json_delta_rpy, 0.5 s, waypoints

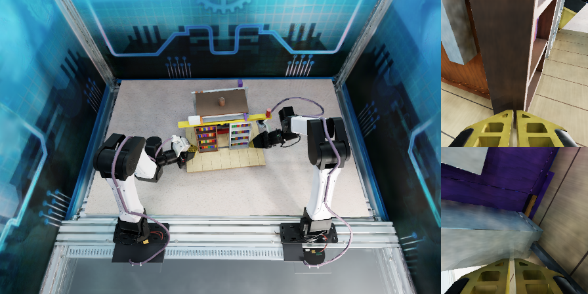R 354 -120 38, -5 86 -50, 43 -43 -79, 0. L 330 121 46, 46 -85 -28, -88 -48 2, 0. Camera -152 -7 942, 48 2 -88, 0 -100 -2

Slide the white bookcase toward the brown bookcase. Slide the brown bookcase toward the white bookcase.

{"right": {"position": {"x": 9.2, "y": 19.6, "z": 14.1}, "rotation": {"roll": 0.1, "pitch": -4.8, "yaw": -0.7}}, "left": {"position": {"x": 11.9, "y": -18.5, "z": 5.9}, "rotation": {"roll": -0.4, "pitch": -1.8, "yaw": 2.6}}}
